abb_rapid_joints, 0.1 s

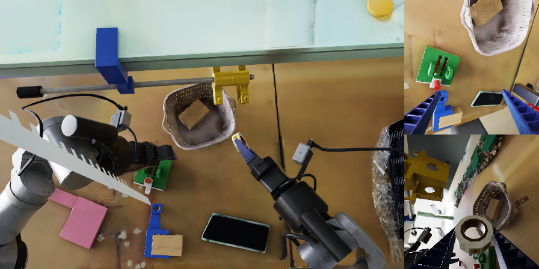R joints 0 -45 22 -133 -22 30 -5, 404 -97 206, 80 49 -33, -7 -46 -88, 58. L joints -41 50 -24 -110 75 88 29, 368 116 170, 12 -41 -90, 18 -89 43, 103. Camera 253 2 924, 24 0 -97, 0 -100 0
T_ROB_R: MoveAbsJ [-0.2,-45.4,22.0,-133.3,-22.2,30.5,-4.7], vmax, fine, tool0;
T_ROB_R: g_MoveTo 57.9;
T_ROB_L: MoveAbsJ [-41.1,50.0,-23.7,-110.1,74.8,88.2,29.2], vmax, fine, tool0;
T_ROB_L: g_MoveTo 103.0;

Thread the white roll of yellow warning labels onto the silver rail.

T_ROB_R: MoveAbsJ [0.3,-47.0,16.3,-133.4,-28.1,30.1,-3.4], vmax, fine, tool0;
T_ROB_R: g_MoveTo 17.1;
T_ROB_L: MoveAbsJ [-39.8,52.5,-25.8,-112.4,72.4,87.2,33.0], vmax, fine, tool0;
T_ROB_L: g_MoveTo 103.4;
